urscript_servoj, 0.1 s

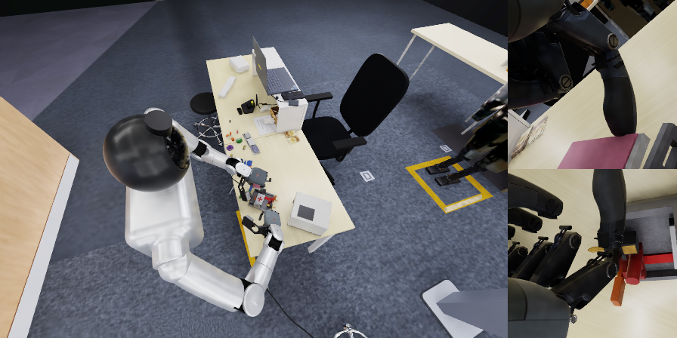R joints -42 -34 67 -82 30 26 -29, 322 -159 71, -31 13 -94, 39 92 0, 33, tips 22 90 50, 6 149 132, -22 87 78, -43 102 82, -63 120 75. L joints -29 0 -50 -83 -69 -47 17, 381 46 91, 15 22 -96, -83 56 0, 40, tips 20 -58 59, 15 -142 139, -18 -101 59, -38 -117 63, -56 -130 67. Camera 177 -462 1081, 19 52 -83, 94 -34 0
servoj([-0.7368, -0.5913, 1.1771, -1.4357, 0.5272, 0.4504, -0.5033]) # right
rq_move(173) # right
set_thumb([0.022, 0.090, 0.050]) # right
set_index([0.006, 0.149, 0.132]) # right
set_middle([-0.022, 0.087, 0.078]) # right
set_ring([-0.043, 0.102, 0.082]) # right
set_little([-0.063, 0.120, 0.075]) # right
servoj([-0.4998, -0.0039, -0.8672, -1.4512, -1.2085, -0.8129, 0.2929]) # left
rq_move(154) # left
set_thumb([0.020, -0.058, 0.059]) # left
set_index([0.015, -0.142, 0.139]) # left
set_middle([-0.018, -0.101, 0.059]) # left
set_ring([-0.038, -0.117, 0.063]) # left
set_little([-0.056, -0.130, 0.067]) # left

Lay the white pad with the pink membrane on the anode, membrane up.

rq_move(156) # right
servoj([-0.5246, -0.0245, -0.9038, -1.4116, -1.1868, -0.7931, 0.3013]) # left
rq_move(255) # left
set_thumb([0.020, -0.058, 0.058]) # left
